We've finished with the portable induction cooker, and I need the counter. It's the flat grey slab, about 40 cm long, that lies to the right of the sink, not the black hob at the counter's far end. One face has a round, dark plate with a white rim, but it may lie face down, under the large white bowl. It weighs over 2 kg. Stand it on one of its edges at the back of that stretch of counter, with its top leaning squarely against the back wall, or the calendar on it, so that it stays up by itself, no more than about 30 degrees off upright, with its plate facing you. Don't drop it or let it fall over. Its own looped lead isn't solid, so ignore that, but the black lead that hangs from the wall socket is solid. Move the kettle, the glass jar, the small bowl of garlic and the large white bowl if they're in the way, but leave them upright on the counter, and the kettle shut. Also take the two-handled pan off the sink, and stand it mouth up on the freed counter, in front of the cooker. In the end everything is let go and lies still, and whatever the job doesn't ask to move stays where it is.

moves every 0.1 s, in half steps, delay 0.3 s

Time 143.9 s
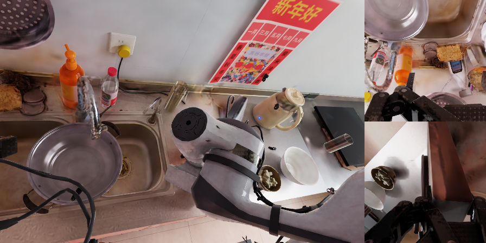C554 R581652312551585513422540548041e632543238 L447610290488586549403500477088e492570145

R514486501516520520490
R511494496518516514490
R509500494516514511490
R508504491515510507490
R508504491513508505490
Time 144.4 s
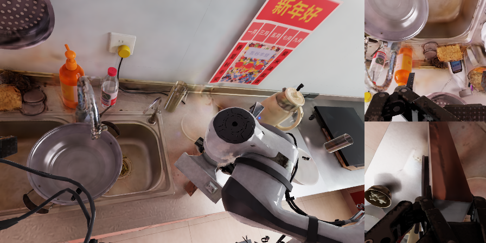C554 R582649313535592519427514567041e645544229 L447610290488586549403500477088e492570145

R508504489512504500490
R506506489508502500490
R503504495
R501506496
R501506496
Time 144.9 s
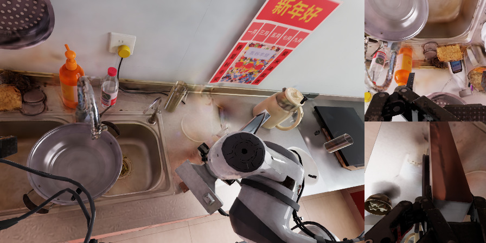C554 R583651311531591528431501573041e650546224 L447610290488586549403500477088e492570145

R501506496
R501506496
R501506496
R501506496
R501506496
R501506496502502500531
R501506496502502500531
R501506496500502500531
R500502498500500500523
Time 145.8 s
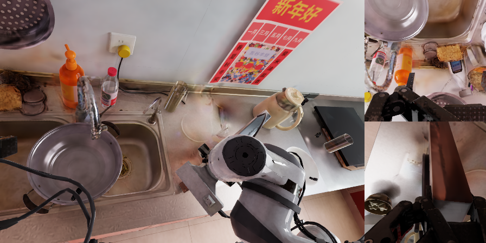C554 R583651311531591529431501573041e650546224 L447610290488586549403500477088e492570145

R500498502500500500514
hold
hold
hold
hold
